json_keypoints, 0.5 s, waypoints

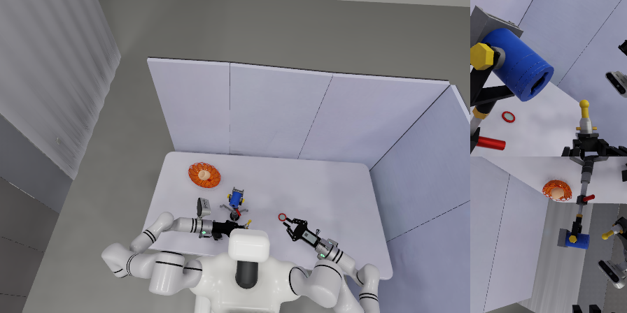R 224 -158 333, 56 83 -1, -82 54 -19, 14. L 220 12 198, 7 -94 -34, -80 -26 55, 23. Camera -119 42 1399, 50 1 -86, 6 -100 2
{"right": {"points": [157.1, -257.4, 334.4, 237.7, -166.9, 336.5, 210.1, -148.6, 330.0]}, "left": {"points": [212.1, 124.8, 238.9, 203.1, 6.7, 210.1, 237.4, 17.7, 186.5]}}

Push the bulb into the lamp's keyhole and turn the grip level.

{"right": {"points": [157.2, -257.3, 334.2, 237.8, -166.8, 336.3, 210.1, -148.4, 329.7]}, "left": {"points": [219.9, 175.6, 240.8, 220.8, 54.6, 238.6, 232.2, 59.3, 210.0]}}
